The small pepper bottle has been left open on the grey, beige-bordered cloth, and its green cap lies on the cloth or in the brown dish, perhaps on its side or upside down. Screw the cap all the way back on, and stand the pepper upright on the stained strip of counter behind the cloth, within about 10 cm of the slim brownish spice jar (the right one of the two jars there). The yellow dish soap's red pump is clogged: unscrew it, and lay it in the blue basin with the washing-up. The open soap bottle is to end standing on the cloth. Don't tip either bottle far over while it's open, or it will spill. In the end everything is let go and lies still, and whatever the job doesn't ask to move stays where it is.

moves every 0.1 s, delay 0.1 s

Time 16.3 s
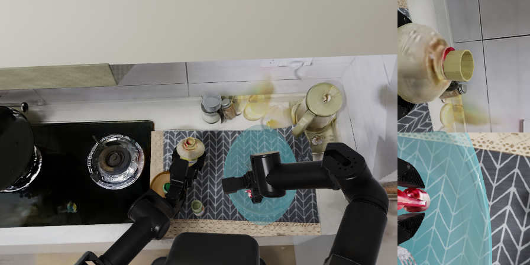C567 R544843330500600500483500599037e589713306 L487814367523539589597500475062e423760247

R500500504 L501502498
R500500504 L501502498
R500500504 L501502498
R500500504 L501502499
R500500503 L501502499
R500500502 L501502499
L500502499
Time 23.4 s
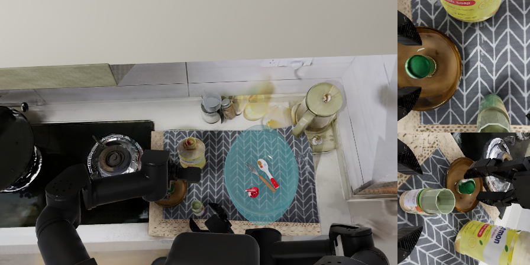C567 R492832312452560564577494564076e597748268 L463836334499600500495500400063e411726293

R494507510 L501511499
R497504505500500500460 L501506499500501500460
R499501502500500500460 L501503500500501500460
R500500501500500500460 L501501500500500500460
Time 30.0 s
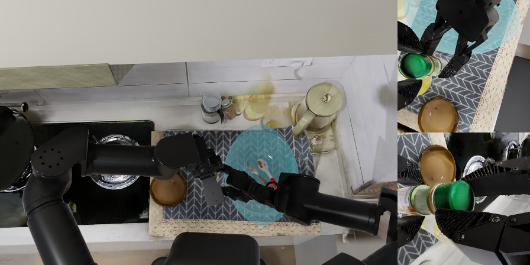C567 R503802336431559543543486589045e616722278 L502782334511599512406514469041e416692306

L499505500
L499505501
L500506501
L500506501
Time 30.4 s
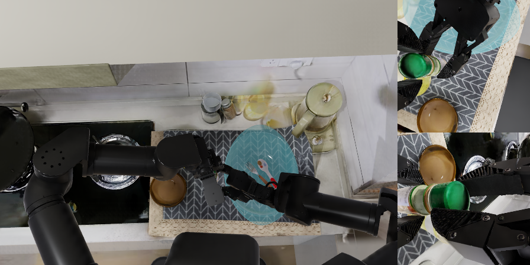C567 R503802336431559543543486589045e616722278 L502784334511599512406514469041e416693307

L499505501
L499505501
L499505501
L499505501
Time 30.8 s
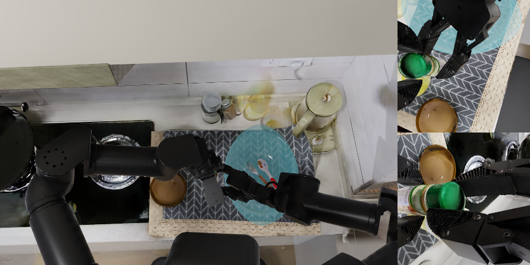C567 R503802336431559543543486589045e616722278 L502785334511599512406514469041e416693307

L500505500
L500506500
L500506501
L499505501
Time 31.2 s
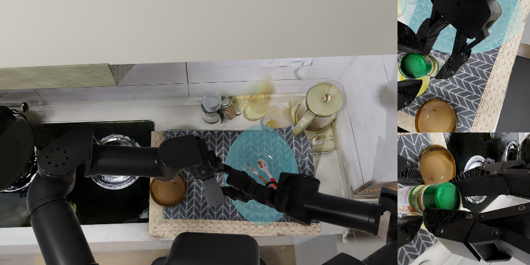C567 R503802336431559543543486589045e616722278 L502787335511599512406514469041e417694307

L499505501
L499505501
L500505500
L500505500
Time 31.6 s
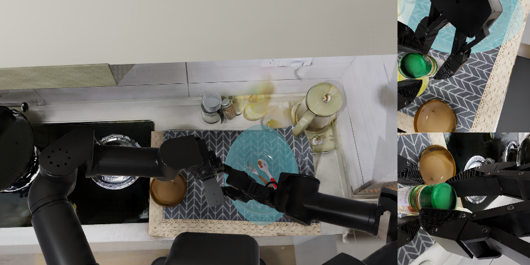C567 R503802336431559543543486589045e616722278 L502788335511599512406514469041e417695307

L499506501
L499506501
R499498501 L498505501
R498497501 L500500500
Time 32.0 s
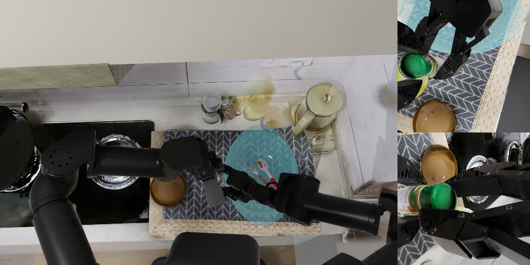C567 R503803336432560543544486589045e616722278 L503789335511599512406514469041e418695307

R498497501
R498497501
R498498500
R498498500
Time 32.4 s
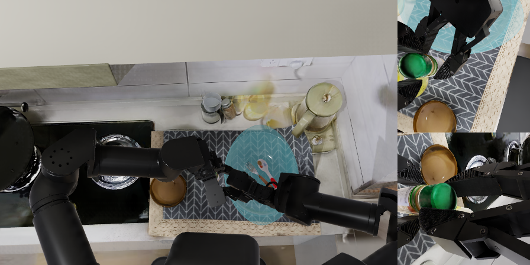C567 R503802336432559543544486589045e616722278 L503789335511599512406514469041e418695307

R499498500 L500501500501514501490
L500501500503528503490
L499501501504532504490
L499500501504531504490
L498500501504531504490
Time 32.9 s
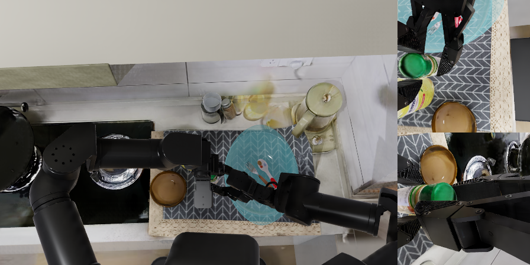C567 R503802336432559543543486589045e616722278 L503789335511599512401510507041e421691308

L499500501504532504490
R502502500 L499500501504532505490
R502504500 L499500502503532506490e519496505
R503504500 L499501503503531506490e518500504
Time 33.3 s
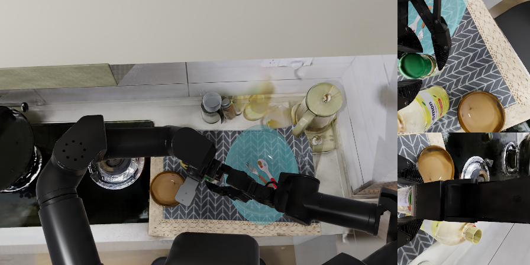C567 R502801336431558543543486589045e616722278 L503789335510599512415502553041e427685310

R503504500 L501502503504531504490
R503504500 L500501503505531504490
R501502500 L500499502505531504490
L500499502504531504490
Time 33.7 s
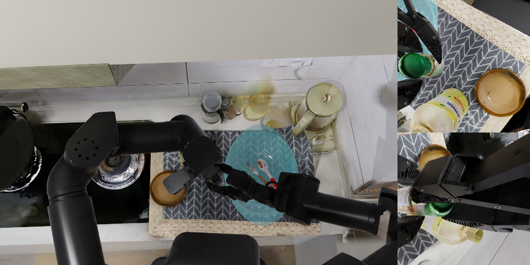C567 R503801337431559543543486589045e615722278 L503790335511599513448495585041e434684312

L501500502504532505490e507502501
L501499502505532505490e504502501
R500501498 L503500500505531504490
R499501498 L503499499504531503490
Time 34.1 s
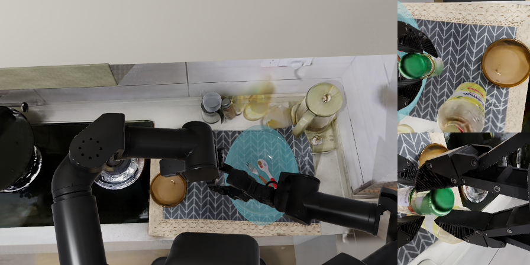C567 R503802337432559543544485589045e615722278 L504790335510599513493488599041e437683312

R499501498 L500500500500500500490
R499500498 L500500500500500500490
L502500501500507500490
L501499501501504500490
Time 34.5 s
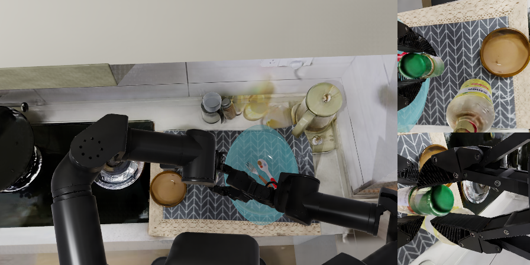C567 R503802336432559543543486589045e615722278 L504790334510599512508487599041e437682312

L501499502
L501499502
L501499502502507500490
L501499502502513501490
L501499501502516502490
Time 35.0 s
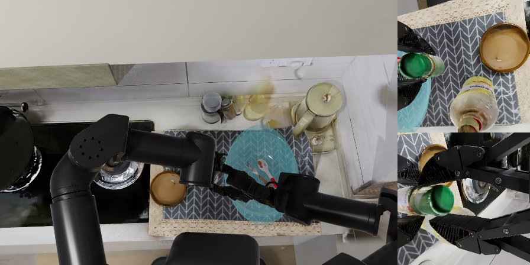C567 R503802336432559543544486589045e615722278 L504790334511599512516487598041e437680312

L501499502503516502490
L501498502503516502490e496497499
L500498502503516502490e495498499
L499499502502508501490
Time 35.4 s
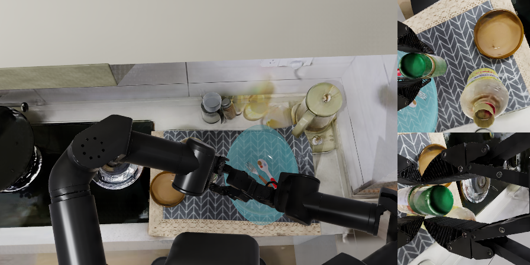C567 R503802337431559543544486589045e616722278 L504790334510599511539485591041e437677312

L499500502
L499500503
L499499503
L499499503
L499500503
L499500503
L499499503
R500501500500500500532 L499499502
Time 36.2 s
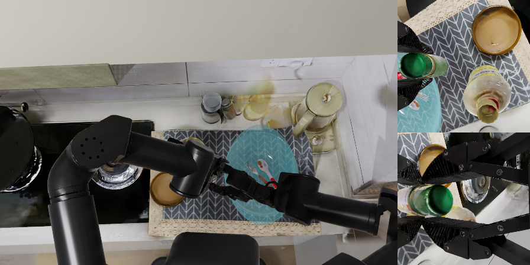C567 R503801337431559543544486589045e616722278 L504790334511599512543485589041e437677311

R500501500500500500532 L499500502
R501501500500500500529 L499500502
R501499502501500500513 L499501498
R501498504 L500501496
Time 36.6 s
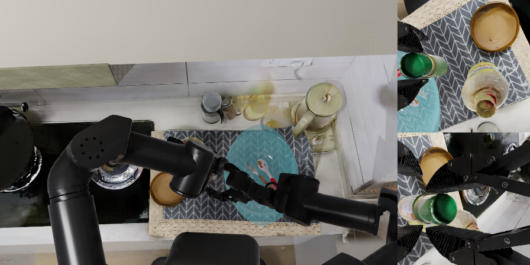C567 R502802335431559542543486589074e615722278 L504789335511599514543483589041e437677311

R501498504 L500501497
R502499503 L500501497
R501499503
R501500502 L500500499497478497490
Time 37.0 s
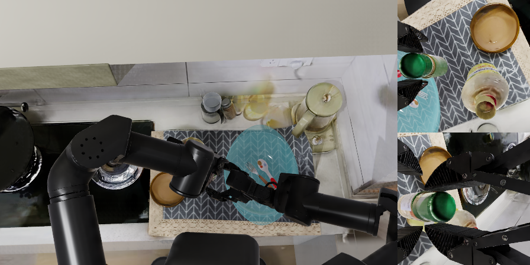C567 R502802336431559542543486589076e615722278 L504789335510599513543484589041e436678311

L500500499495456494490
L504500499494449492490
L506500498493449491490
L504500499493447491490
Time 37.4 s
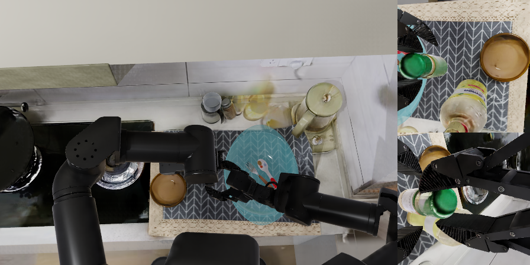C567 R503802336431559543543486589076e615722278 L504789335510599514486488598041e434691312

L501500500493443492490
L498501502492439493490
L494503502492438494490e467529485
R501491499 L494505498495467497490
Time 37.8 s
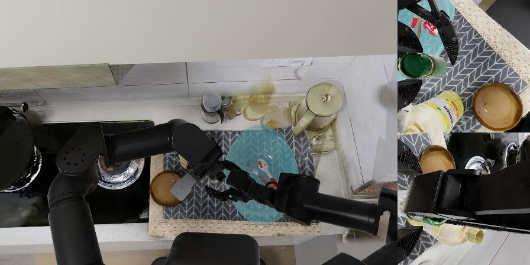C567 R503802336431559543543486589076e616722278 L505789336511598514420501559041e426701309

R501485498 L501503493497494498490
R501483498 L502499498
R500490498
R500492498
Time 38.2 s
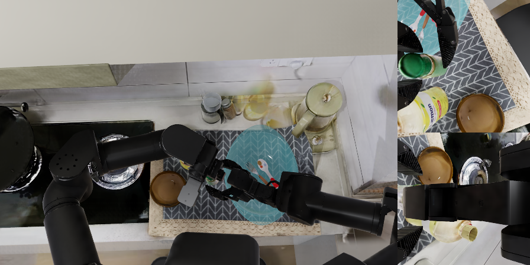C567 R503797336431558543543485589076e617720277 L504790335511599512411504545041e422706307

R501492497
R501491498500500499500
R500492498
R499492498
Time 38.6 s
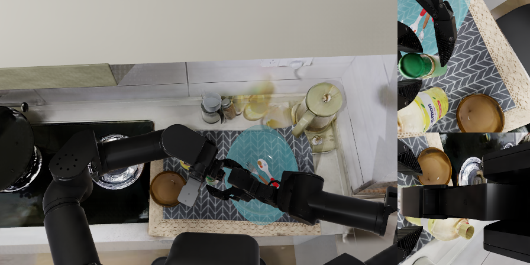C567 R503794335432559543543485589076e618718277 L504790335511599512411504545041e422706307

R501493498
R501494498
R500496499
hold
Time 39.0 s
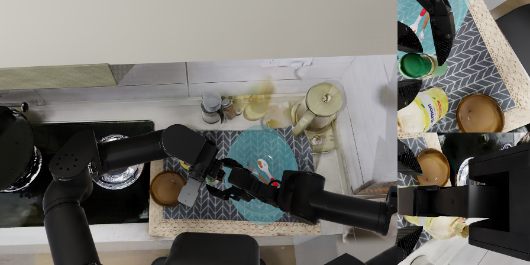C567 R503791335432559543543485589076e619717277 L504790335511599512411504545041e422706307

hold
hold
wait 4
R498500501501500500484
R495500502501500500484
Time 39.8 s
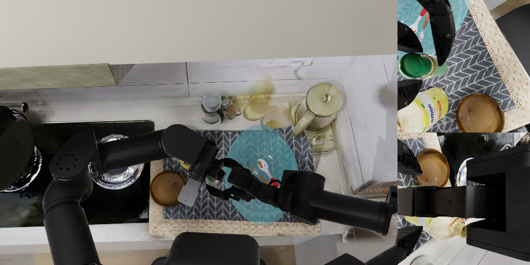C567 R503791335432559543543485589075e619717277 L504790335511599512411504545041e422706307

R495500501500500500460
R497501501500500500460
R499500501500500500460
R500500501500500500460
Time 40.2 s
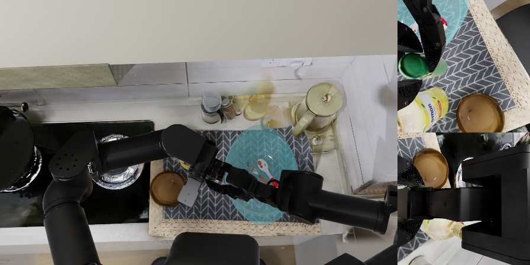C567 R502791335432559543543485589043e618717278 L504790335511599512411504545041e422706307

R500500501500500500460
R500500501500500500460
R500501501
R500501500
R500500500
hold
L501500500500500500514
L501500500500500500512
